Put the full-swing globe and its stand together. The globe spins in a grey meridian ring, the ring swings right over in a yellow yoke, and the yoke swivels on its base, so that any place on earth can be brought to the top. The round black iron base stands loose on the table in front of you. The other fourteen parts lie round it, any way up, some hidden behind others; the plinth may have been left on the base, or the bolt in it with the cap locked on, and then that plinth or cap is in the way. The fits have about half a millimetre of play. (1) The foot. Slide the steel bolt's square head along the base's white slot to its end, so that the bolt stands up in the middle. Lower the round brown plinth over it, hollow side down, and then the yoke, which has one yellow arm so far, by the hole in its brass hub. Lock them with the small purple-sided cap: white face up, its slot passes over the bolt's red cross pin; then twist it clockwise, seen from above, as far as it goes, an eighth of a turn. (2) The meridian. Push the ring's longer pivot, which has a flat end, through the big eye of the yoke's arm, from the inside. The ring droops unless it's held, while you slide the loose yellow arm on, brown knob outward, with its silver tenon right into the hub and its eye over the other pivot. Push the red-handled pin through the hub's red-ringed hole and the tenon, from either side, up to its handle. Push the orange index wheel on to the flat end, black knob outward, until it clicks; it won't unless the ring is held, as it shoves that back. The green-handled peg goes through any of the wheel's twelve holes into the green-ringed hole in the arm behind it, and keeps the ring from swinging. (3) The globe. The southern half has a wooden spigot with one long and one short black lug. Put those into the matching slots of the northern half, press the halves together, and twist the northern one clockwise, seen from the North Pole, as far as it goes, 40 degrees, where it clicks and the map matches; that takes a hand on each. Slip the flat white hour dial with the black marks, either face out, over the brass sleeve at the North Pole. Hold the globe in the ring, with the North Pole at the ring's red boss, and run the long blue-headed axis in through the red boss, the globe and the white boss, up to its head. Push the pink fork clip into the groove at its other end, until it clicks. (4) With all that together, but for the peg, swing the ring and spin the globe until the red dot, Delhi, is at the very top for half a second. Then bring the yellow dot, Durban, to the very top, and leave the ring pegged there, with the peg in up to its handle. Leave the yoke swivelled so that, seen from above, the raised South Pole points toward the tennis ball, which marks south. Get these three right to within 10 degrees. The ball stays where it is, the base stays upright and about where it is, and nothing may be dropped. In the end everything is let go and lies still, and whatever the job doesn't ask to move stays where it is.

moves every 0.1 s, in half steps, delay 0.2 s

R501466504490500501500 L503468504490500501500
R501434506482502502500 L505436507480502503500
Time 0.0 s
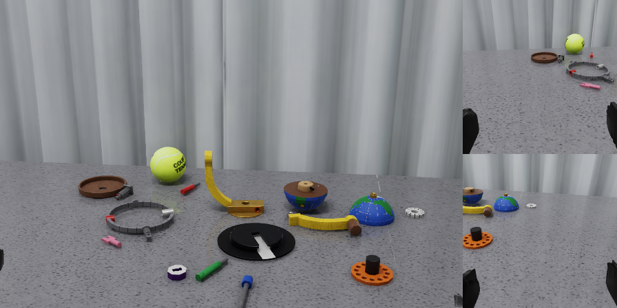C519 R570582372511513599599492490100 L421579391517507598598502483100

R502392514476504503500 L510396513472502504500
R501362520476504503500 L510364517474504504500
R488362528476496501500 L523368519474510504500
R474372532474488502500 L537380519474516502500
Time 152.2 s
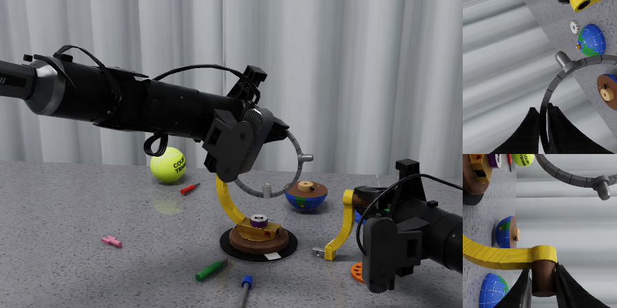C519 R543574425456507590496400505017 L516554432579532552458590509007

R491476495511496505490 L519500503508502503494
R491476495511496505490 L519500503508502501494
R491474495511496505490 L519498503508502501494
R493476495511496505490 L519498503508502501494
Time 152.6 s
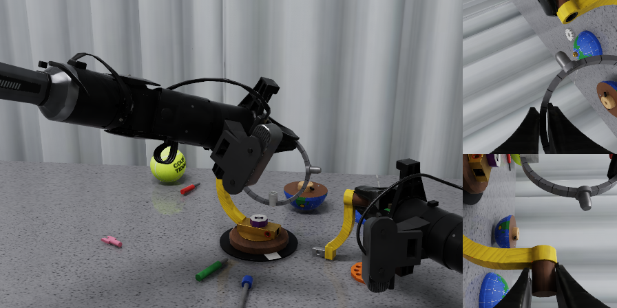C519 R543574425456506590497400505017 L519558431580534549454587515007

R493476495511496505490 L513492506
R493476495511496505490 L511490505504498499494
R493476495511496505490 L509488505504498497494
R493474495511496505490 L511490505504500499494
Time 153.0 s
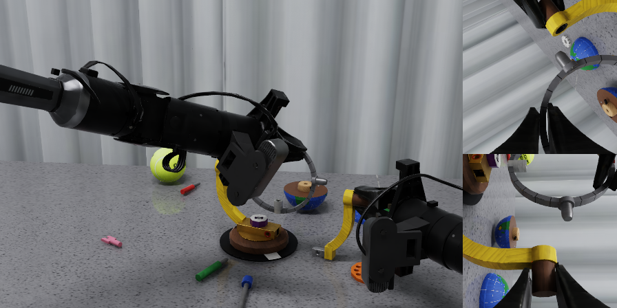C519 R543574425456506590497400506017 L522561431581535547451585520007

R491474495511496505490 L505492507506500499494
R491476495511494505490 L501494510506500499494
R493476495511496505490 L497492510506500499494
R491474495511496505490 L496488513
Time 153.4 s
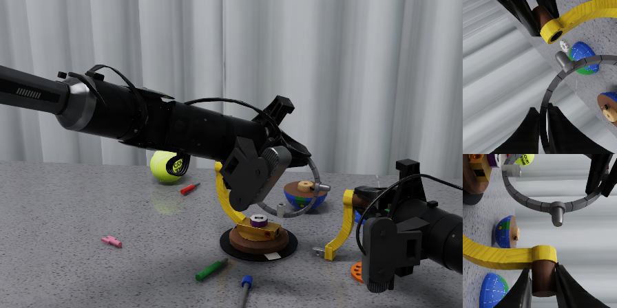C519 R543574425456506590496400505017 L524563430582536545450583524007

R489474495511494505490 L494484513501494496494
R493476495511494505490 L494482513501492496494
R493476495511496505490 L494482513501492496494
R489476495511494505490 L494482513501492496494
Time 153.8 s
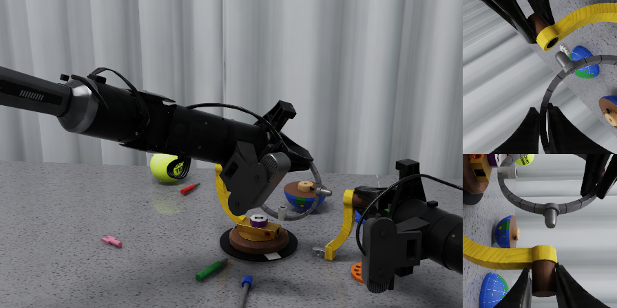C519 R543574425456506590496400505017 L524564430583536543450582527007

R491476495511494505490 L494482513501492496494
R491476495511494505490 L495484511501494496494
R491474495511494507490 L497486506
R491474495511496507490 L498488502
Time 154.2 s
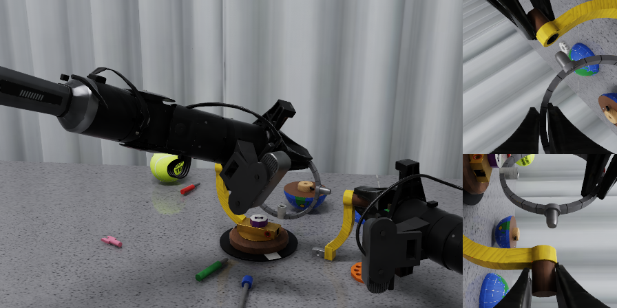C519 R543574425456507590496400505017 L524563431582536545450583526007

R494474497511496507490 L498492502
R494474497509496507490 L500494500
R494474497511496507490
R494474497511496507490
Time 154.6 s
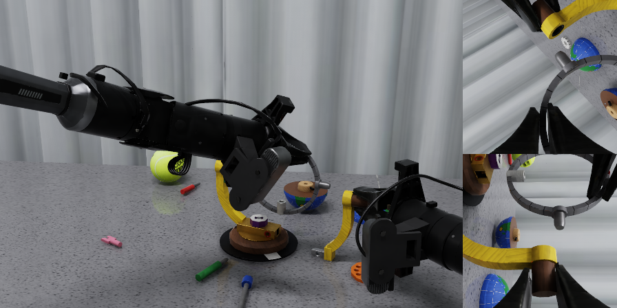C519 R543574425456507589496400505017 L524562431582535546450583526007

R493474495511496505490
R493474495511496505490
R492472497508494503490 L494500501
R490468497506492501490 L488500504500504500494
R490466497504492499490 L490502503
R492472499500494498490 L495504497
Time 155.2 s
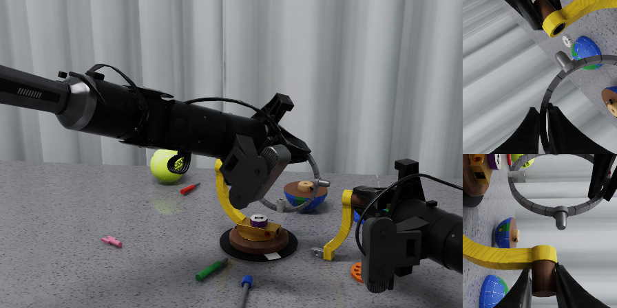C519 R543573425455506589496400505017 L523561432582534546451583526007

R498488500 L501506492
R505504503495502497490 L503506492
R511514505493504495490 L503508492
R513516504493506495490 L503508492
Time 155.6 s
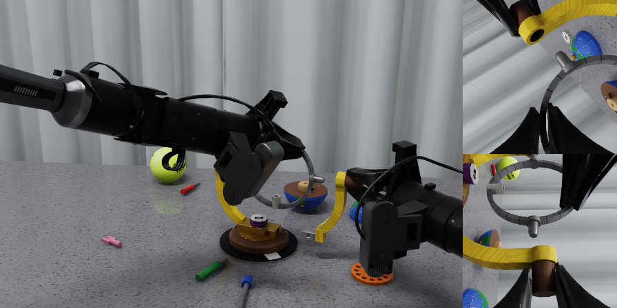C519 R540567424450502587498400501017 L522561433582534546451583526007

R511516505493506495490 L503506494
R511516507493506495490 L501506496
R511516505493506495490 L501506496
R511516505491506495490 L500506498
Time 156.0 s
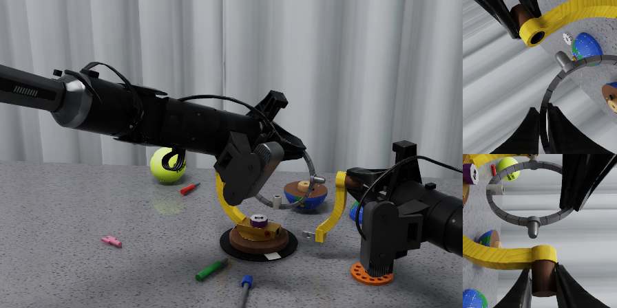C519 R540567424450502586497400501017 L522561433582534545451583527007

R511518507491506495490 L500504500
R511520507491506495490
R509520507492504497490
R507514505494504497490
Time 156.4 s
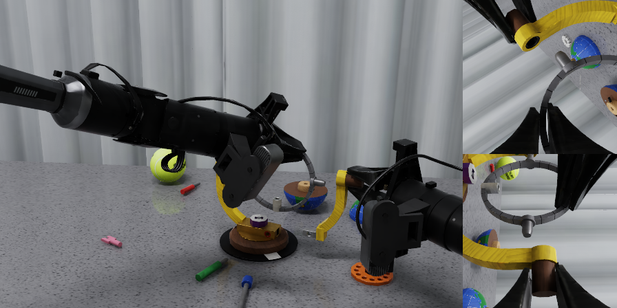C519 R540567424450502587497400501017 L522561432583534545451583527007

R505510503
R500506502
hold
hold
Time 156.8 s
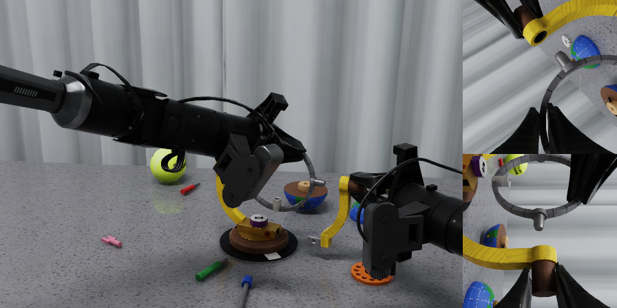C519 R541569425452506588495400504017 L522561432583534545451583527006

hold
L496500503
L492500503
L489502506
L487502506
L487500506
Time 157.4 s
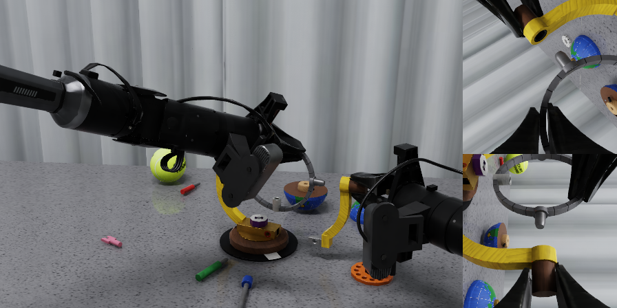C519 R542569425452506588495400504017 L522561432583534545451583527006

L486500504
L488500504
L490500503
L494500501
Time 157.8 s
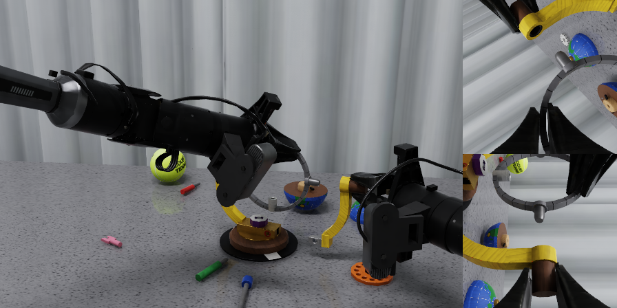C519 R542569425452506588495400504017 L520562433583534544451583526006

hold
hold
hold
hold
hold
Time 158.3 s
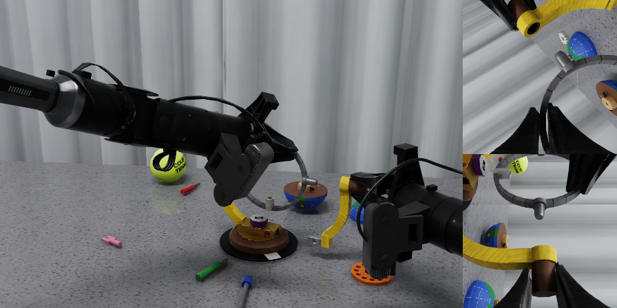C519 R542569425452506588495400504017 L519562433583534545451583526006

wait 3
L496498503
L493498505
L489498506
L489500506
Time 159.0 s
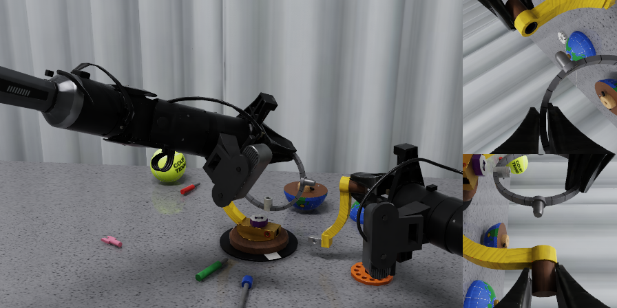C519 R542569425452506588495400504017 L519562434583534545451583527006

L487500506
L487500506
L492500503
hold
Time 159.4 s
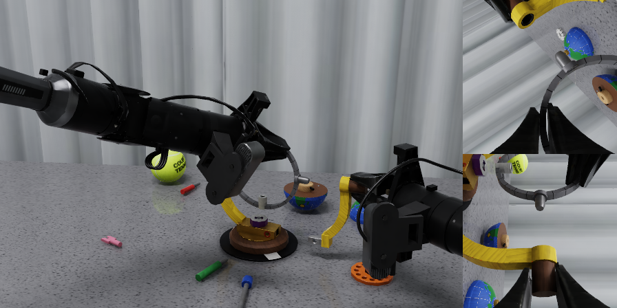C519 R542569425452506588495400504017 L517561435583534545451583526006

hold
hold
hold
R492500503502502502490 L501502496503510504494
R482502504503504504490 L499500496503516504494
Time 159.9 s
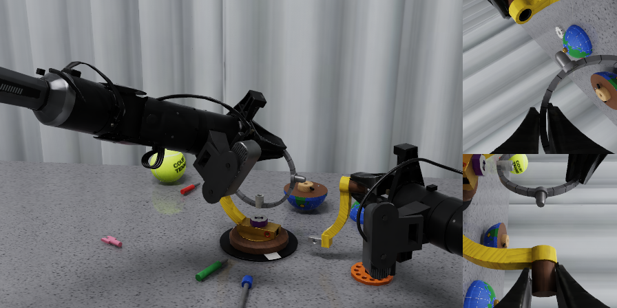C519 R542569425452506588495400504017 L516561435583534545451583526006

R476504505505504503490 L500500498500512502494
R475510508503506504490 L500498502500506500494
R484514504 L503496506
R484514502500504502490 L503496508
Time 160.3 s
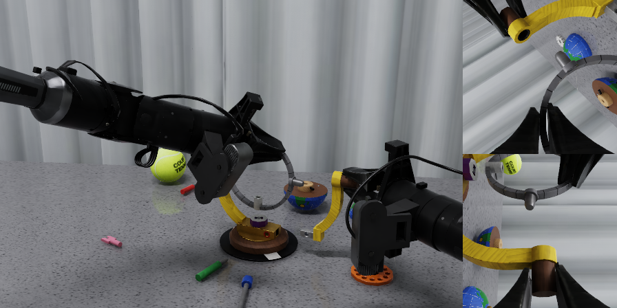C519 R539568426454503589496400501017 L515562434585535539452582531006

R484514500 L503496510
R482514500500502502490 L501496510
R482512500501502504490 L501498508
R482512500503502504490 L501498504
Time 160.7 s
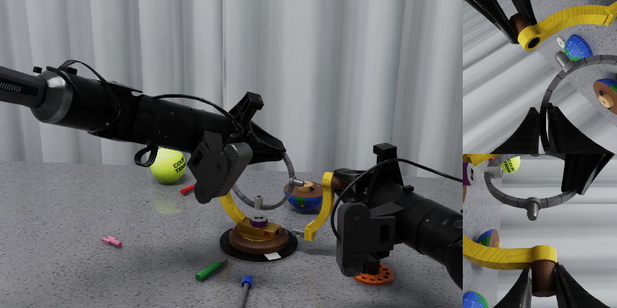C519 R536568427456501590497400500017 L516562434585535539452582531006

R482508500
R484506498
R488504498
R491502495
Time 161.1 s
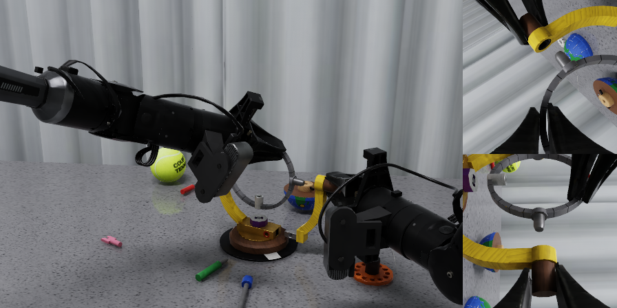C519 R534570428459501591498400500017 L516562434585535539452582531006

R493500495
R493500495
R493500495
R493502495
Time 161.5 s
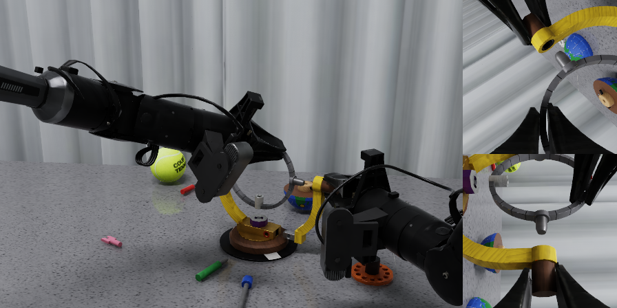C519 R533570428459501591498400500017 L516562434585535539452582531006

R495502495
R495504497
R496502499
hold
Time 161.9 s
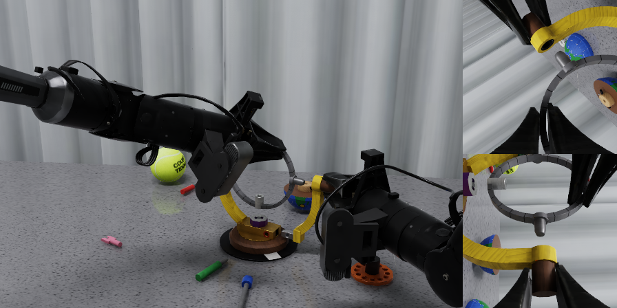C519 R533570427458500591499400499017 L516562434585535539452582530006

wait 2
R498500500
R496500503
R494500503500502502490
R495500505
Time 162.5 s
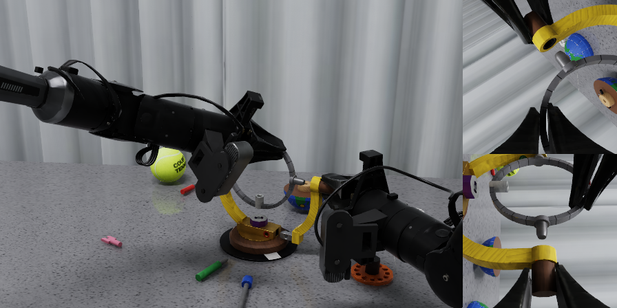C519 R532570427457500591499400499017 L516562434585535539452582530006

R499498504
R503498506
R503498506
R503498504
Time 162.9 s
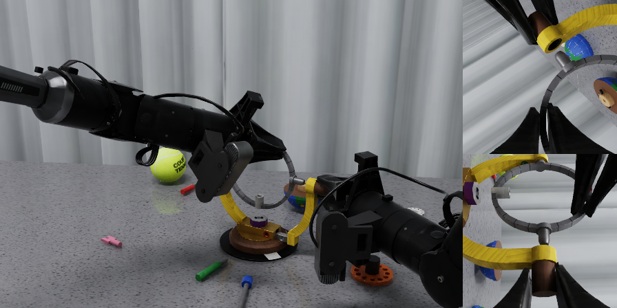C519 R531571427457500590499400499017 L516562434585535539452582530006

R503498504
R503498504
R503498504
hold
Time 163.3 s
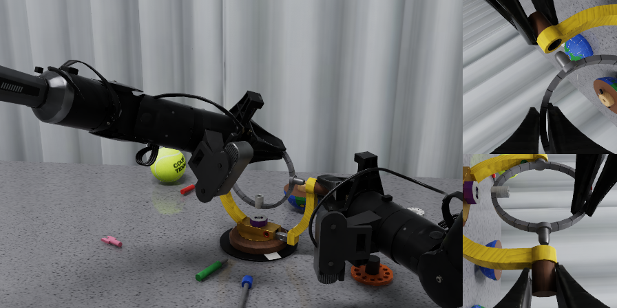C519 R531571427458500591499400499017 L516562435585535539452582530006

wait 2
R498498502
R497498505
R495498505
R495500505
R496502503
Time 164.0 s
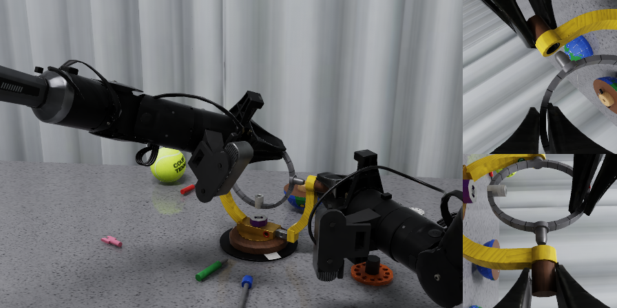C519 R531570428458499591499400498017 L516562435585535539452582530006

hold
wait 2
R496502503
R495502505498502500490
R493502505
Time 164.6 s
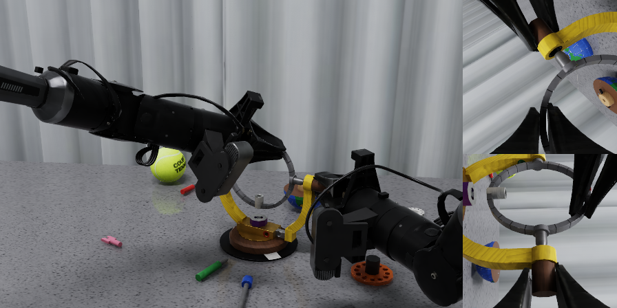C519 R530570428458499591499400499017 L516562435585535539452582530006

R493502505
R493500505
R491500505
R494500503
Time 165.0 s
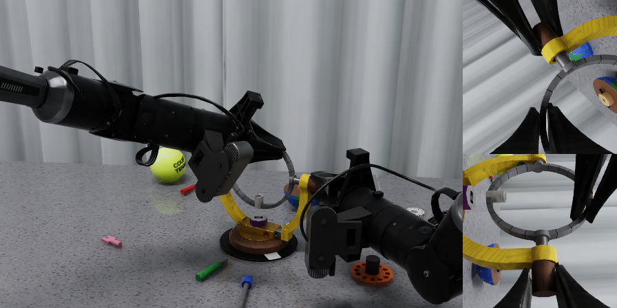C519 R529570429459499591500400499017 L516562435585535539452582530006

hold
hold
hold
R496502501
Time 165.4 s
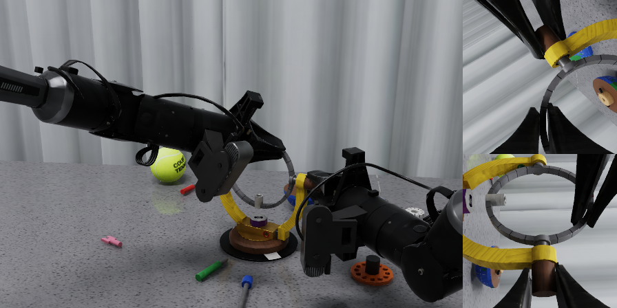C519 R528570430459500591500400499017 L516562435585535539452582530006

R494500503
R490500503
R491500505498502498490
R492500503
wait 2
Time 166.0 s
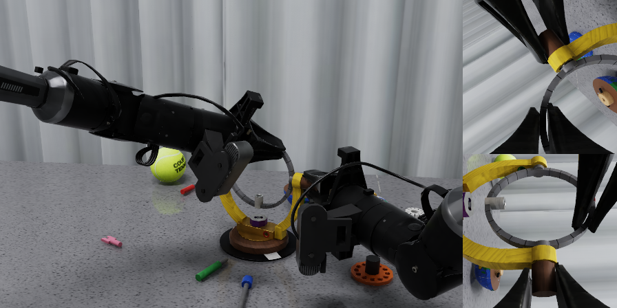C519 R527570431459500591499400500017 L515562435585535540452582530006

hold
hold
R500500498500500498514 L500502502
R500502498500500498512 L501502504498498502494
R509502479500500500509 L501502504498498502514
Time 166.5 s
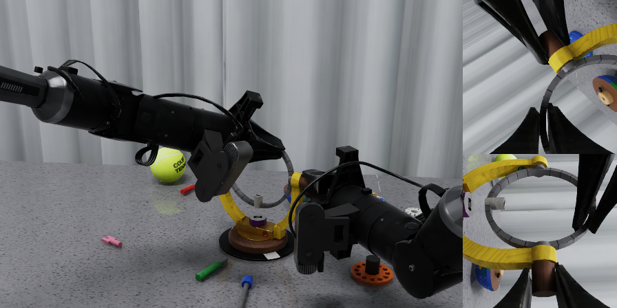C519 R526570431460500592499400500018 L515562435585535540452582530006

R518500457 L501502504498498500512
R523498444 L481496497498498500507
R523494444 L460496487
R515492464 L451494479
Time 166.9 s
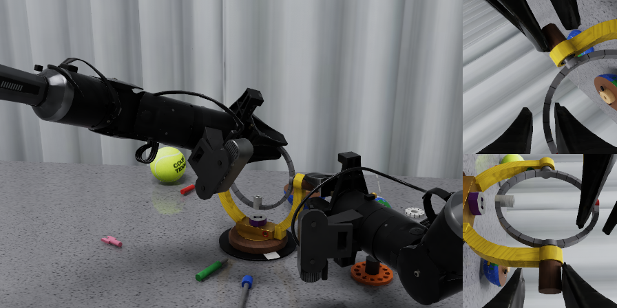C519 R528572427460503592498400502028 L515561435585535540452582531017

R507492479 L448496477
R503492490 L451490483494492497508
R501492494 L452484490488482489508
R501492494 L443478496481472482500
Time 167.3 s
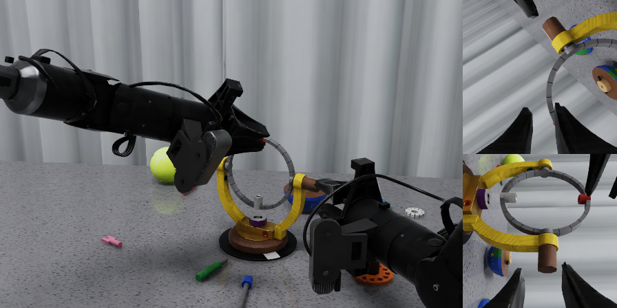C519 R530572422460502592498400502028 L508556432585534541452582531019

R501494494 L434476503477464477500
R501496494 L426480508474460475500
R501498496 L424486508474458475500
L427496510472460476500
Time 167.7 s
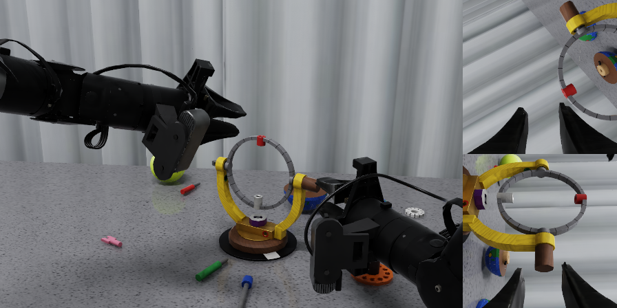C519 R530571422460501592499400501028 L499549430582527550458588521024

L429504514472462476500
L435514525470462476500
L442520534468464476500
L451530543467464478500
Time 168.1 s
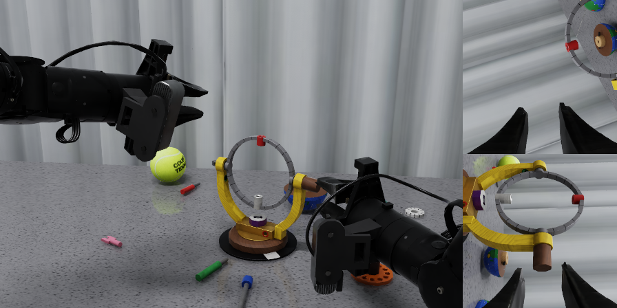C519 R530571421460500591499400500028 L487544431573521565469595503024

L458536546467466478500
L462542548467468478500
L466546547465470481500
L470548549467472482500
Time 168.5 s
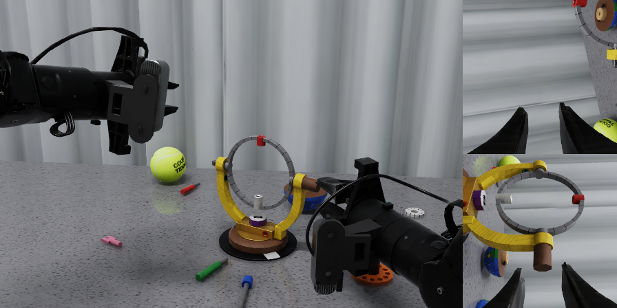C519 R530571421460500591499400500028 L478544437561522576485597483024

L472546546467472480500
L472546544469472480500
L472546542471472480500
L471544538473472479500
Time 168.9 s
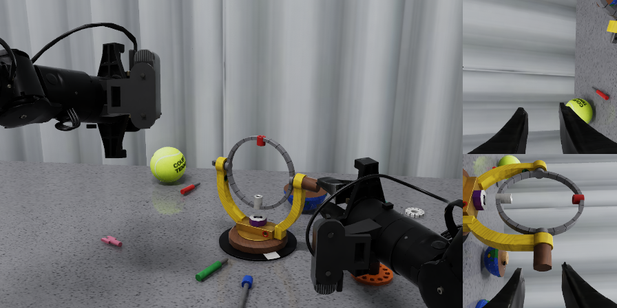C519 R530571421460500591499400500028 L470549443548530582502594465024

L471542536475472477500
L471542536477470477500
L470542534479470479500
L470544532479472481500
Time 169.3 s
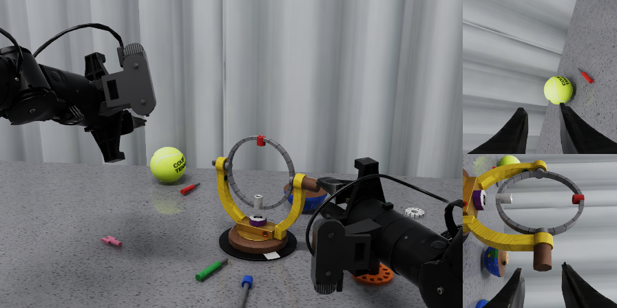C519 R530571421460500592499400500028 L463554448536538585524585452024

L470546528479472483500
L471552524476474485500
L472556518472474484500
L479562511470476484500
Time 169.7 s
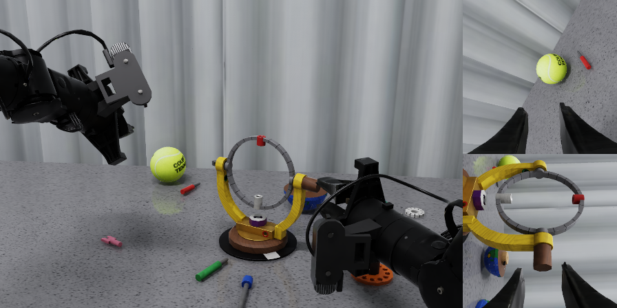C519 R530571421460500592499400500028 L457559452526544586545573449024

L485564506468480486500
L499564504468484484500
L507562505468488484500
L523556519469490480500
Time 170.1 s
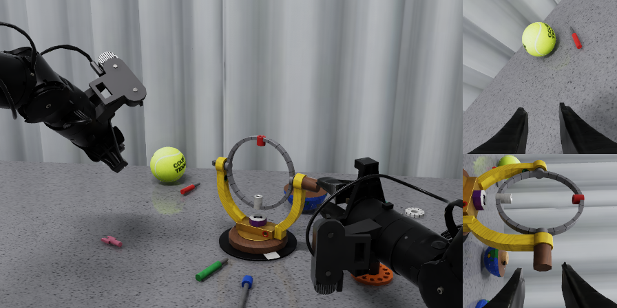C519 R530571421460500591499400500028 L453567452518557580564555446024

L533548534471490480500
L542540555475490477500
L546534568481490476500
L535526562488492484500
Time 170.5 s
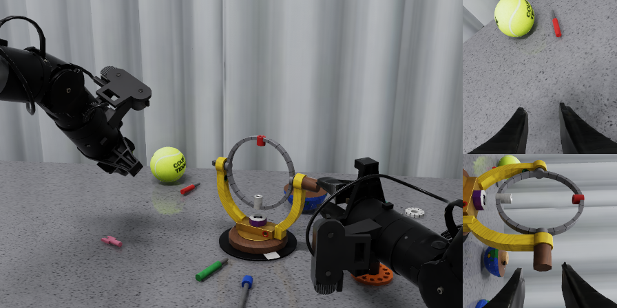C519 R530571421460500591499400500028 L457575453521570568576532444024

L533528564490492487500
L534530570492490485500
L536530574492490483500
L532532568494490485500
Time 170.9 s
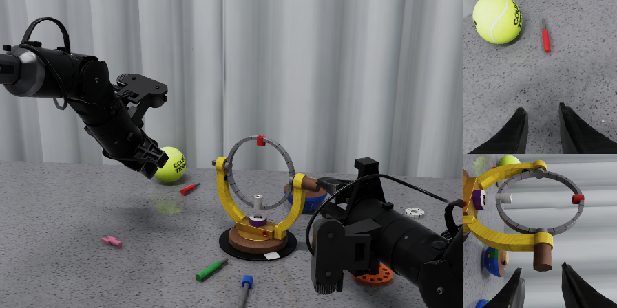C519 R530571421460500591499400500028 L465580462526575561583515446024

L526530559496492488500
L521524552499494490500
L514516544501494492500
L504504532503496495500
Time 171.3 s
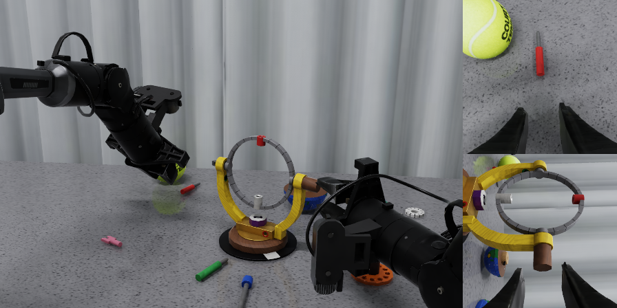C519 R530571421460500591499400500028 L472587471530577556587502450024

L502500528506496499500
L502500526508498501500
L502500526508498501500
L499500524508498501500
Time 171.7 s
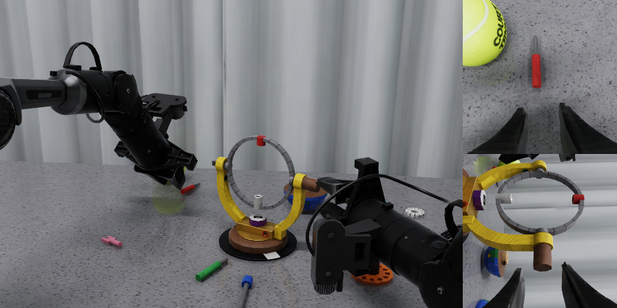C519 R530571421460500591499400500028 L474590475532578554588497452024

L499498524508498499500
L501496524508498499500
L501496524508498501500
L497492521508498501500
